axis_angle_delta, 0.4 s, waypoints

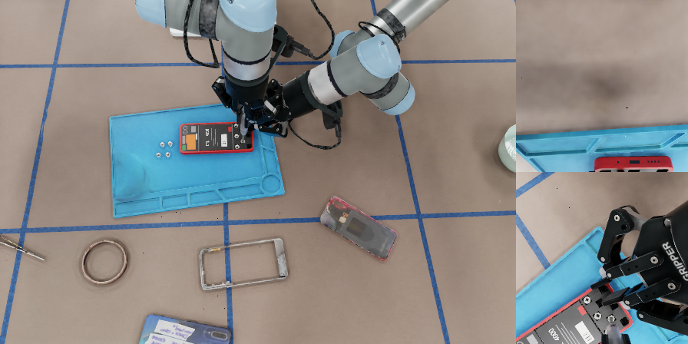R 417 33 97, 0 0 -100, 57 82 0, 15. L 382 49 28, 0 -72 -69, 100 0 0, 22. Camera 847 -4 805, -41 7 -91, 6 100 5

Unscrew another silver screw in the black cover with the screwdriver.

right position: 0.1 -0.5 0.0; rotation: -0.01 0.00 1.00 41.0; gripper: 0.0
left gripper: 2.2
